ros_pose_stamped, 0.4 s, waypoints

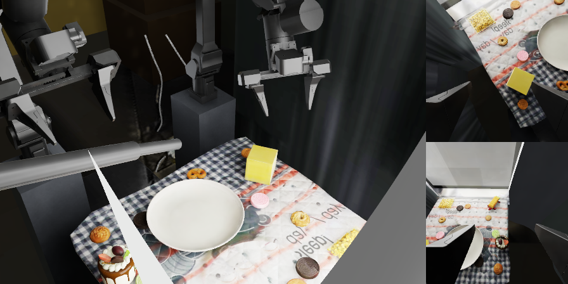R 355 -247 303, 79 2 -61, 2 -100 0, 86. L 376 183 169, 44 -18 -88, -53 -84 -9, 86. Camera 847 -410 637, -62 51 -60, 64 77 0
right_pose: {position: {x: 0.3552, y: -0.2472, z: 0.3031}, orientation: {x: -0.898, y: -0.011, z: -0.439, w: 0.005}}
right_gripper: {position: 0.0860}
left_pose: {position: {x: 0.3760, y: 0.1833, z: 0.1693}, orientation: {x: 0.928, y: -0.278, z: 0.246, w: 0.023}}
left_gripper: {position: 0.0860}

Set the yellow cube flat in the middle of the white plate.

right_pose: {position: {x: 0.3552, y: -0.2472, z: 0.3029}, orientation: {x: -0.899, y: -0.011, z: -0.439, w: 0.005}}
left_pose: {position: {x: 0.3610, y: 0.1341, z: 0.0731}, orientation: {x: 0.860, y: -0.489, z: 0.130, w: 0.069}}
